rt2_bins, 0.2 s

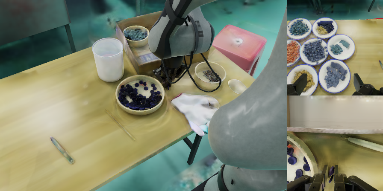R 446 -425 14, 2 7 -100, -14 -99 -7, 16. L 348 361 404, 48 -1 -87, -1 -100 1, 88. Camera -43 -1 702, 54 -35 -76, -54 -84 1

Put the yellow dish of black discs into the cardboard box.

0 128 130 142 127 128 128 254 128 128 128 128 128 128 0
